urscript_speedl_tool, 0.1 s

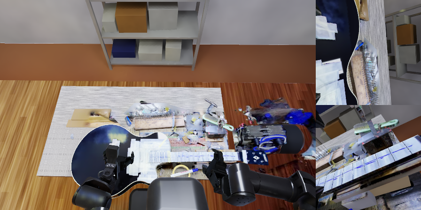R 230 1014 249, -10 67 73, -41 64 -65, 89. L -194 1026 291, 12 59 80, 99 1 -15, 107. Camera 1198, -1 88 47, 100 2 0

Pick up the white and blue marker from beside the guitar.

speedl(in_tool([-0.080, 0.101, -0.038, -0.41, 0.15, -0.53]), a=5) # right
rq_move(76) # right
speedl(in_tool([0.000, 0.000, 0.000, 0.00, 0.00, 0.00]), a=5) # left
rq_move(0) # left
